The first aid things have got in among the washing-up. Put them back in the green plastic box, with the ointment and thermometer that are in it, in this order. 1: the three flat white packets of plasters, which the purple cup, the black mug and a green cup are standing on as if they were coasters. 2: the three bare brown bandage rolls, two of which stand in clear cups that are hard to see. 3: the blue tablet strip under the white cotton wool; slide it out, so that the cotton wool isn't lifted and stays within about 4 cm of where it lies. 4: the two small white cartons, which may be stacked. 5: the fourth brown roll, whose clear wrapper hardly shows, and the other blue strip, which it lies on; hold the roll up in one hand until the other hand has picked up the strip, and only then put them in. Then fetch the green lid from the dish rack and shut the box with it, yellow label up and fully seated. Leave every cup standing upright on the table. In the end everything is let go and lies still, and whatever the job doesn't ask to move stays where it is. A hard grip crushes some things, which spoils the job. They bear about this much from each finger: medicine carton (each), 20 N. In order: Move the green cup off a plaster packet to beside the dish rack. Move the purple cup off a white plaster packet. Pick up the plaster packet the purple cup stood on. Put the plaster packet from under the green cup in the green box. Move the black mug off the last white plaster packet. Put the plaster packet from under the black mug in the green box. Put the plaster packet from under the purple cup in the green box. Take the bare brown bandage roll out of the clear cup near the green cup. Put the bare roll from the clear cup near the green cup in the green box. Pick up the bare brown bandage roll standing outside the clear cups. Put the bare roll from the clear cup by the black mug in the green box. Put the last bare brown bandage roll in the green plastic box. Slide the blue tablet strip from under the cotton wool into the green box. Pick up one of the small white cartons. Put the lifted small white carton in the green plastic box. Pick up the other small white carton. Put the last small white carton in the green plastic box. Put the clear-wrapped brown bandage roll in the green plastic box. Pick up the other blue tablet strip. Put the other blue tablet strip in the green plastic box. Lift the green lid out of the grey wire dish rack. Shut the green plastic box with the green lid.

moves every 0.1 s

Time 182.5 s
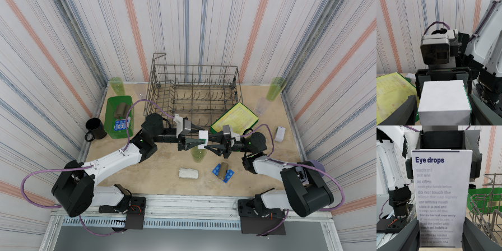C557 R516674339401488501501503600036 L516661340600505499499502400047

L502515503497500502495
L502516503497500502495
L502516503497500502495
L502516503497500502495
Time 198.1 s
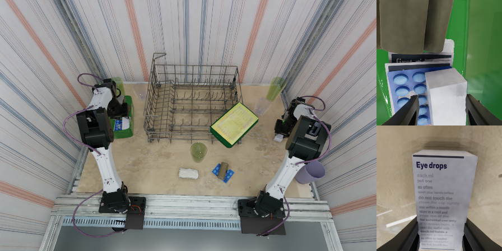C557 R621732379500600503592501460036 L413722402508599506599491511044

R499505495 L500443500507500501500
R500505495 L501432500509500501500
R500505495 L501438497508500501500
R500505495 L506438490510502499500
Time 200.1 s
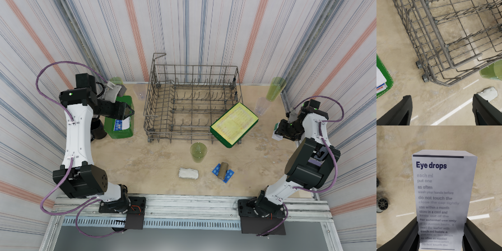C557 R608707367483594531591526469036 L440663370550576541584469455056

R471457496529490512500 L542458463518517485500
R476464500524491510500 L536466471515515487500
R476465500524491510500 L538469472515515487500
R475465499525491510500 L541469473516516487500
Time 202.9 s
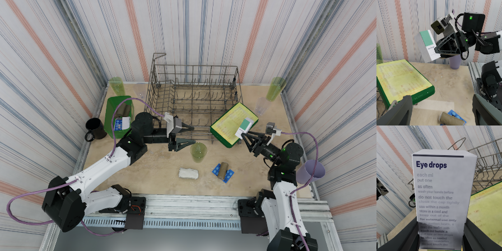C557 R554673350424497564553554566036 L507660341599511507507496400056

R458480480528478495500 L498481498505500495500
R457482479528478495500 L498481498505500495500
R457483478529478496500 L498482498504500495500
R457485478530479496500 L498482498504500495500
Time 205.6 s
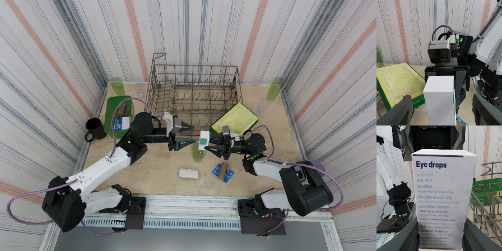C557 R516678340401490504503511599036 L507659341599509507507497400056

R498484496510498503500 L498487498503500497500
R499486497509498502500 L498487498503500497500
R499489497507498502500 L498487497503500497500
R499490497507499502500 L498487497503500497500
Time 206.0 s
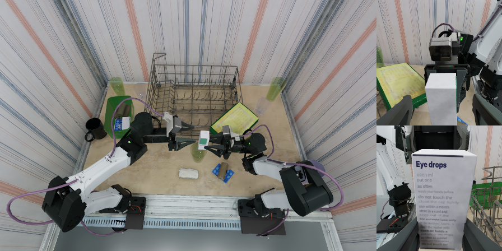C557 R516676340401490503502508600036 L507659341599509507507497400056

R499490497507499502500 L498486497503500497500
R500490498506499502500 L498487498503500497500
R500490498506499502500 L498487498503500497500
R500490498506499502500 L498487498503500497500
R500490498506499502500 L498487497503500497500
R500491498506499502500 L498487497503500497500
R500491498506499502500 L498487498503500497500
R500491498506499501500 L498487498503500497500
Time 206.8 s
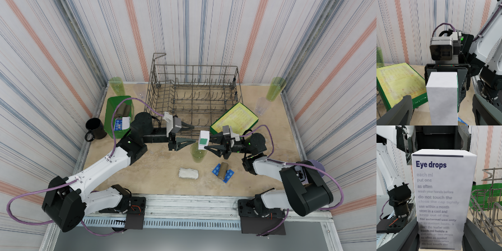C557 R516676339401489503502507600036 L507659341599509507507497400056

R499492498505499501500 L498487497503500497500
R499492498505499501500 L498487498503500497500
R500492498505499501500 L498487498503500497500
R500492498505499501500 L498487498503500497500
R499492498505499501500 L502490498504501497500
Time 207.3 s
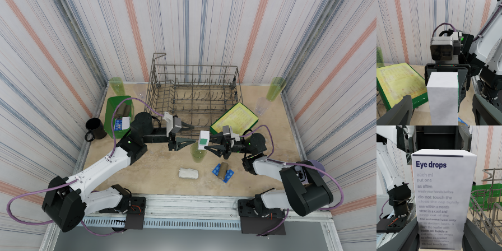C557 R516676339401489503502506600036 L507659341599509507507497400056

R499492498504499501500 L506494499504501497500
R500492498504499501500 L511499500503503497500
R500492498504499501500 L516506500502504498500
R499492498504499501500 L517510502500504499500
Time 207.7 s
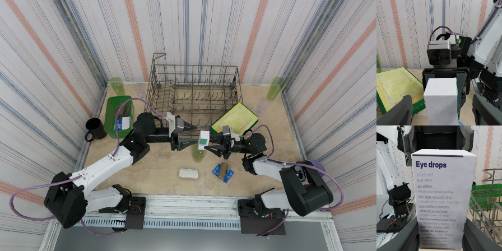C557 R516676339401489503502506600036 L510659341600507504504499400056

R499492498504499501500 L515509501500504499500
R499492498504499501500 L512506500501503499500
R500492498504499501500 L508503500
R500492498504499501500 L508502500
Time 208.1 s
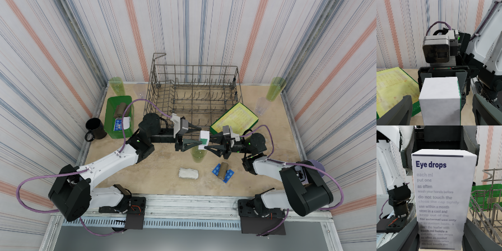C557 R516676339401489502502506600036 L514661340600507501501499400056

R500492498504499501500 L508503500501502499500
R500493498504499501500 L509505500
R500493498504499501500 L509505501501502499500
R500493498504499501500 L509504501
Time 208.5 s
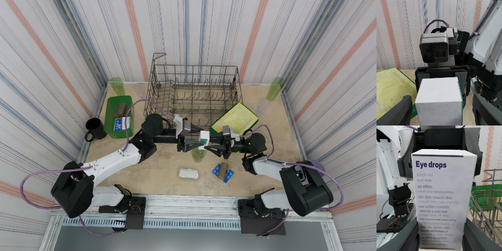C557 R516676339401489502502506600036 L516663340600507499499499400056

R500493499504499501500 L506502501
R500493499504499501500 L504501500
R500493499503500501500 L502500501
R500495499503500501500 L502500501
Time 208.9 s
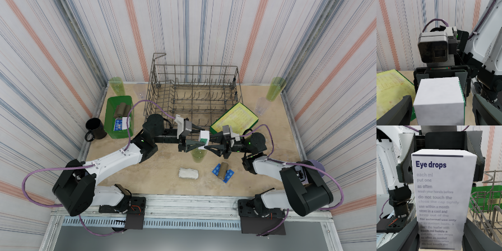C557 R516675339401489502501505600036 L517663340600506498498500400056

R500495499 L502501501500500500495
R500495499 L502502501499500500495
R500495499 L502501501499500500495
R500495499 L502502501499500500495
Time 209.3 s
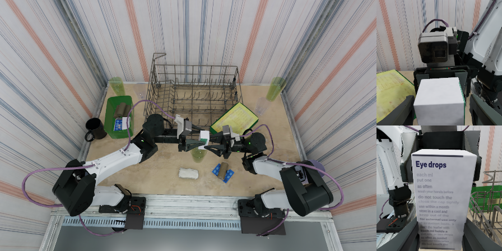C557 R516675339401489502501505600036 L517663340600506498498500400050

R500495499 L502501501500500500495
R500495499 L502502501500501500495
R500496499 L502502501500500500495
R500497499 L502501501500500500495
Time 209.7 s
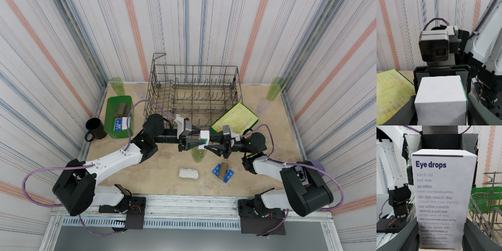C557 R516675339401489501501503600036 L517663340600506498498500400042

R500497499 L502501501500500500495
R500498499 L502501500500500500495
R501498499 L502501500500500500495
R501498500 L502501501500500500495
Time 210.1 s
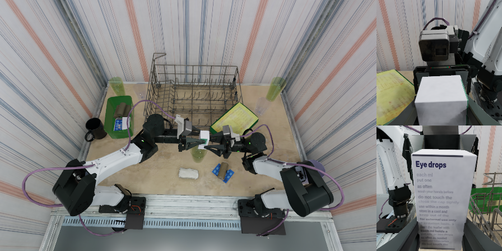C557 R516674339401489501501503600036 L517663340600506498498500400037

R501498499 L502501501
R501498500 L502501501
L501501501500500500508
R501498500 L502501501
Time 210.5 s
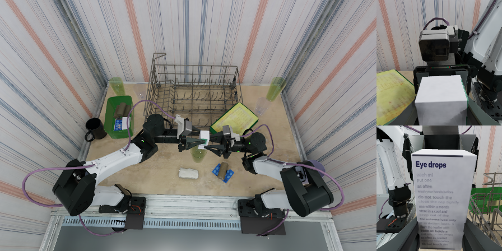C557 R516674339401489501501503600036 L517663340600506498498500400037

R501498500 L502501501
R500498500 L501501501
L502501501
R501498500 L502501501
R500498499 L502501501
R500498499
L502501501
L501501501
L501501501
L501501501
L501502501
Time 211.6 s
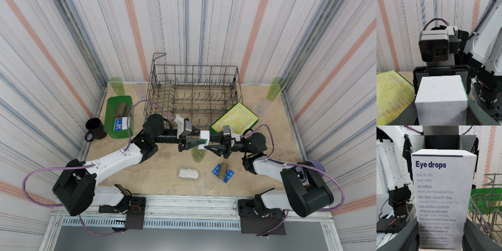C557 R516674339401488501501502600036 L517663340600506498498500400037

L501502502
L501502502
L501503502
L501503502
L501503502
L501503502
L501503502
L501503502
L501503502
R500500500500500500521 L501503502
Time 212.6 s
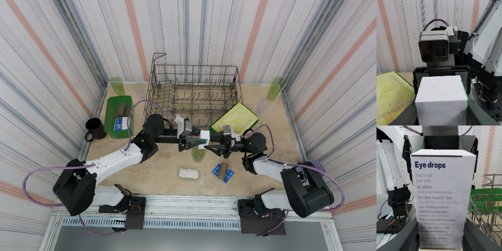C557 R516674339401488501501502600040 L517663340600505497497500400037

R500500500500500500521 L500503502
R501501501500500500512
R501502502 L498497499
R501502503 L498496499
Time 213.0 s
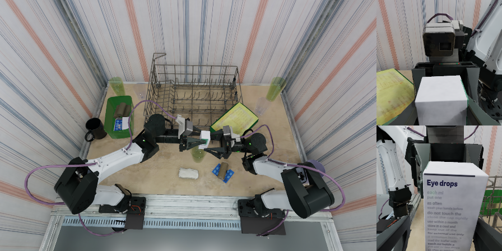C557 R515673338401488501501501600056 L518664341600506498498499400037

R501503503 L498496499
R515504503499500496500 L484496499
R530505503499500492500 L469496498
R537507503497502490500 L456499497498497502500
